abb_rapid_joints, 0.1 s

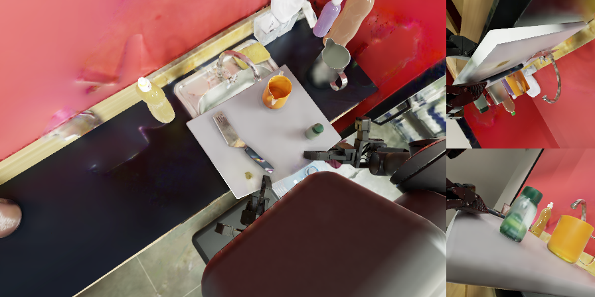R joints 8 -41 53 -36 -100 -18 97, 155 -316 14, 56 83 1, 42 -27 -87, 38. L joints 13 2 -64 -48 71 -46 -43, 165 -141 14, 69 -73 1, -38 -34 86, 37. Camera 163 19 885, 18 -12 -98, -56 -83 0
T_ROB_R: MoveAbsJ [7.9,-41.4,53.2,-36.1,-99.7,-18.2,96.8], vmax, fine, tool0;
T_ROB_R: g_MoveTo 37.7;
T_ROB_L: MoveAbsJ [13.0,2.5,-64.1,-47.9,71.4,-46.3,-42.9], vmax, fine, tool0;
T_ROB_L: g_MoveTo 37.5;

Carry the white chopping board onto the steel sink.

T_ROB_R: MoveAbsJ [8.4,-41.9,53.0,-37.0,-100.0,-18.1,95.9], vmax, fine, tool0;
T_ROB_R: g_MoveTo 0.0;
T_ROB_L: MoveAbsJ [13.0,2.9,-64.7,-48.5,71.0,-45.7,-42.1], vmax, fine, tool0;
T_ROB_L: g_MoveTo 0.0;
